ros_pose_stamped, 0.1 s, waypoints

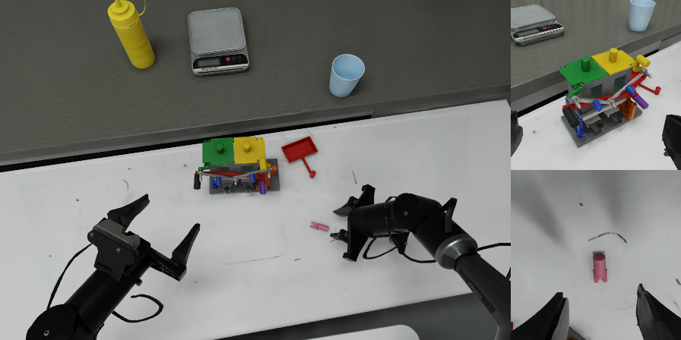R 303 -204 70, 19 34 -92, -87 49 0, 46. L 323 129 240, 74 -57 -36, -61 -79 0, 98. Camera 161 1 794, 38 -5 -92, -14 -99 0
right_pose: {position: {x: 0.3027, y: -0.2041, z: 0.0702}, orientation: {x: -0.495, y: 0.847, z: 0.100, w: 0.169}}
right_gripper: {position: 0.0462}
left_pose: {position: {x: 0.3226, y: 0.1285, z: 0.2405}, orientation: {x: 0.781, y: -0.266, z: 0.536, w: 0.180}}
left_gripper: {position: 0.0975}

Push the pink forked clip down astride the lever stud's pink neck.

right_pose: {position: {x: 0.3041, y: -0.1942, z: 0.0452}, orientation: {x: -0.501, y: 0.843, z: 0.104, w: 0.166}}
right_gripper: {position: 0.0331}
left_pose: {position: {x: 0.3218, y: 0.1279, z: 0.2407}, orientation: {x: 0.781, y: -0.268, z: 0.534, w: 0.181}}
left_gripper: {position: 0.0986}
